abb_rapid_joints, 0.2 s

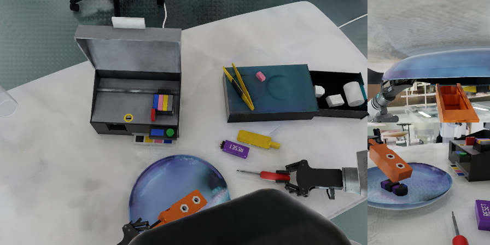R joints -15 90 -92 -45 119 87 -134, 176 -283 25, 44 76 -48, 87 -49 0, 20. L joints -4 -84 167 74 168 -59 -10, 160 46 102, 30 -95 -11, 95 30 -2, 10. Camera 101 10 725, 40 -14 -91, -34 -94 0
T_ROB_R: MoveAbsJ [-15.0,90.2,-91.6,-45.4,119.2,86.6,-134.0], vmax, fine, tool0;
T_ROB_R: g_MoveTo 19.7;
T_ROB_L: MoveAbsJ [-3.6,-83.8,167.5,73.6,167.7,-58.6,-9.5], vmax, fine, tool0;
T_ROB_L: g_MoveTo 9.9;

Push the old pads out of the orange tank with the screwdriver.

T_ROB_R: MoveAbsJ [-13.5,90.9,-91.8,-41.9,119.0,87.2,-135.8], vmax, fine, tool0;
T_ROB_R: g_MoveTo 7.3;
T_ROB_L: g_MoveTo 0.0;
